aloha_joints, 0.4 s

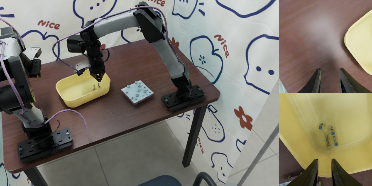R joints 57 120 98 -70 0 -22, 212 21 89, -2 -2 -100, 98 -18 -1, 17. L joints 0 66 53 -56 11 25, 252 276 164, 37 -20 -91, -47 -88 0, 24. Camera -623 190 828, 64 -29 -71, -41 -91 0
[-0.002, 1.144, 0.930, -0.973, 0.198, 0.445, 0.27, 0.999, 2.087, 1.710, -1.221, -0.002, -0.386, 0.20]

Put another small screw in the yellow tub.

[-0.002, 1.144, 0.930, -0.973, 0.198, 0.445, 0.27, 1.137, 1.632, 1.207, -1.160, -0.004, -0.172, 0.18]
